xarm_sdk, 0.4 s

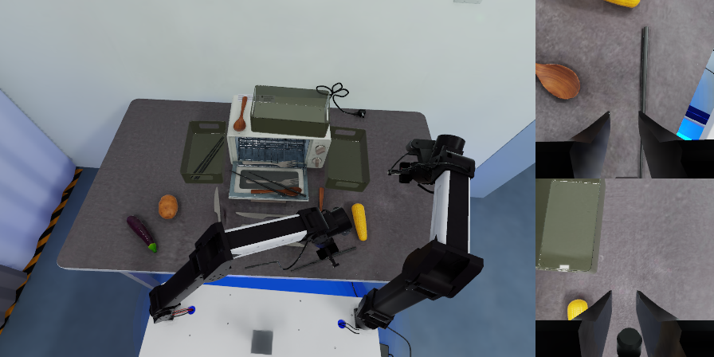R 390 -421 208, 49 0 -87, -2 -100 0, 24. L 202 -177 73, 12 -30 -95, -92 -40 1, 29. Camera -90 8 939, 52 0 -85, 4 -100 2
right.set_servo_cartesian([390.0, -420.9, 207.9, -179.8, -29.0, -1.1])
right.set_gripper_position(231)
left.set_servo_cartesian([202.0, -177.0, 73.1, 179.2, -18.8, -66.2])
left.set_gripper_position(281)

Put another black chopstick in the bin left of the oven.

right.set_servo_cartesian([389.9, -420.8, 207.9, -179.7, -29.0, -1.1])
right.set_gripper_position(234)
left.set_servo_cartesian([190.3, -191.1, 66.2, 179.9, -17.9, -67.8])
left.set_gripper_position(292)
